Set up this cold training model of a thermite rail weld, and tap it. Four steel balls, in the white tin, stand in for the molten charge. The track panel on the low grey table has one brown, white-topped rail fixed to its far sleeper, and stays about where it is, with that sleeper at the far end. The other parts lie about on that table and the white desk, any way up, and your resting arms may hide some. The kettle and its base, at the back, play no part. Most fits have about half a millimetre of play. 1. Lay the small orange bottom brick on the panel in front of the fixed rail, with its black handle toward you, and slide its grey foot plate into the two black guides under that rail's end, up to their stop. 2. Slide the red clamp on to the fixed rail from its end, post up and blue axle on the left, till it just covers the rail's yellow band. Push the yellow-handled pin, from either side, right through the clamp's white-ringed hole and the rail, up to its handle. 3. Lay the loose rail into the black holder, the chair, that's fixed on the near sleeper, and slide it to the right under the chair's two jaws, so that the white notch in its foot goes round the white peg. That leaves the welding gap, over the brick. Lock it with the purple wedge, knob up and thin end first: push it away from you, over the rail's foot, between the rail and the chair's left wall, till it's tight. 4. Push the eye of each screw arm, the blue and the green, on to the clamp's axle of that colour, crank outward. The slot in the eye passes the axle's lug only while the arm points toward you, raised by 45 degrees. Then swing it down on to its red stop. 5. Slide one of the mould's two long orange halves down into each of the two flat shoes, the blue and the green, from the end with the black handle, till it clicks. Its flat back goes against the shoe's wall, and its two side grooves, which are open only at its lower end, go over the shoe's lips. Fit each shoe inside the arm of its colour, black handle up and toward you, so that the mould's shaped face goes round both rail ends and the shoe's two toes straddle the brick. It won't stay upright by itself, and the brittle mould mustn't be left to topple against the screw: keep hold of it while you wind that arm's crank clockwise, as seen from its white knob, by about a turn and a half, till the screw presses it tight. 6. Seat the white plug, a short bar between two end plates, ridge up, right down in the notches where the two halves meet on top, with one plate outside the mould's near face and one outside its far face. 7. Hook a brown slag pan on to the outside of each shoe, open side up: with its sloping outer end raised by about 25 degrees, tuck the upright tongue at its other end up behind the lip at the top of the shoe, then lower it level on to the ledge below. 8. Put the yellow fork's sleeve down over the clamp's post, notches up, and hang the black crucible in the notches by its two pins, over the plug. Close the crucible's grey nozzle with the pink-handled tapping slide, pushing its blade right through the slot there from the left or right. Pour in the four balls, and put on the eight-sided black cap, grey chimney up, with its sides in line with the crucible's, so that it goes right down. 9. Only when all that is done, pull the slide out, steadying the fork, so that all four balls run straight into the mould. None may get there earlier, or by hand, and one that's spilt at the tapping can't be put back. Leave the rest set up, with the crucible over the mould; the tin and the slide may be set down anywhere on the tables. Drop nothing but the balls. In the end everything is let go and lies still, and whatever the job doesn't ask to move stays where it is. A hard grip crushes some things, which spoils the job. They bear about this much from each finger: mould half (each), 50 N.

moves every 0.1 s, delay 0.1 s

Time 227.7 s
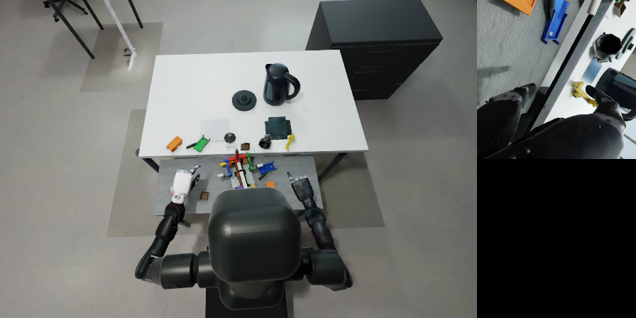C567 R556759333484562577448428547057e595755228 L445744337544555571513418555044e402753234

R488515489503493483500 L472497488496497483500
R487516488503492484500e513492500 L473496488496497484500
R486516488504491484500e514492501 L473496488496497483500
R489517489504491483500 L473496489497498483500
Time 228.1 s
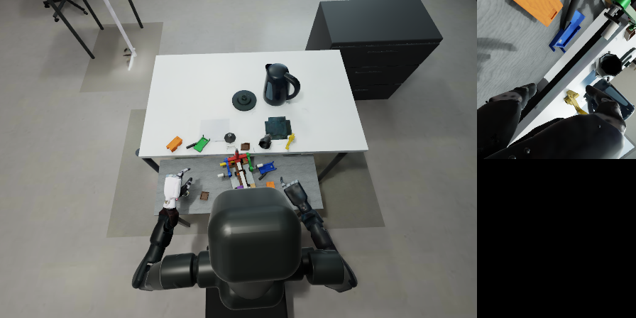C567 R551764329490559580429440536058e598753228 L435741332555545571491419558044e401751227

R489516489504492484500 L474496489497498483500
R488517489504491485500 L474497490496497484500
R488517489504491485500 L475496490497497484500
R490518490504491484500 L476496490497498483500
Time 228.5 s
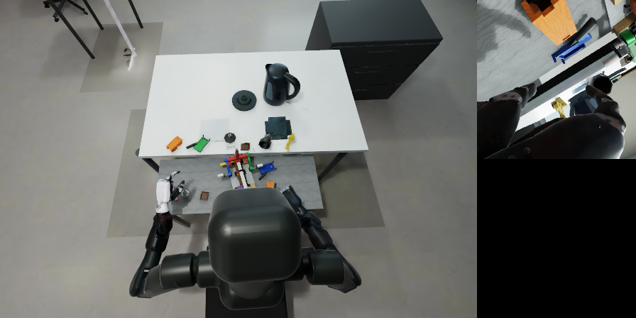C567 R546771324493555583413456522058e601751228 L426738328563532571470426560044e401749221

R490518490504491485500e510494506 L476497490497498483500
R491518490504490485500e511494508 L476498491497498483500
R491519491504489485500 L477498491497498483500
R496511495503494491500 L486500494498498491500
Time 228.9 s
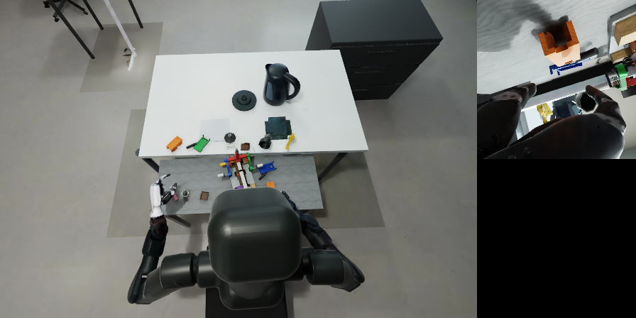C567 R542778320493551586404474508058e603750230 L417736324568516572451438561044e400748216

R497510496502495492500 L488500495498499492500
R496511495503494490500 L487499495498500489500
R496512494503493490500 L487499494498500490500
R498507497501496495500 L492501496498499495500
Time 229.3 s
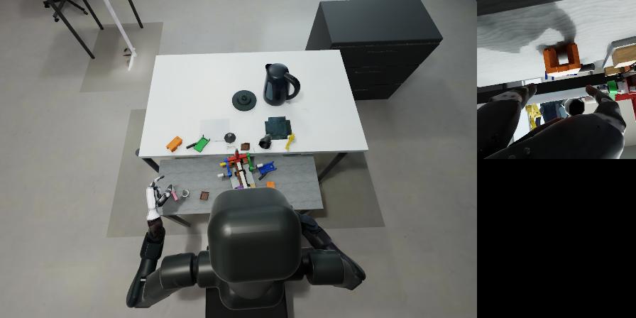C567 R540783318493548588401487499058e605749231 L412735322569507572441447561044e400747213

R500506498501497496500 L494501497498499496500
R499506497502497495500 L493501498498500494500
R499508496502496495500 L493500497499500494500e507504496
R498507497501496495500 L494500497499500495500e509506495
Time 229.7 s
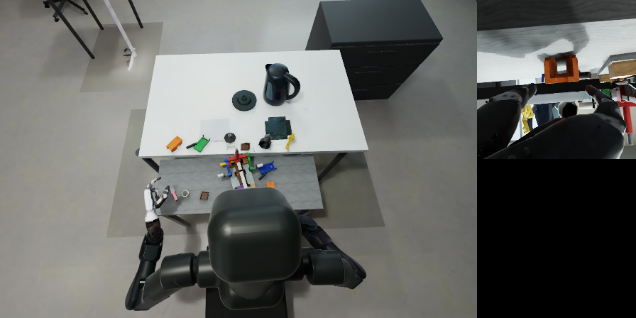C567 R540785317492546588400493494058e605749232 L410735320569503572437453562044e400746211

R499507497501496494500 L492500497499499494500
R499506498502496495500 L493501497499500494500
R500505498501498497500 L496502498499500496500
R501503499 Le506504499
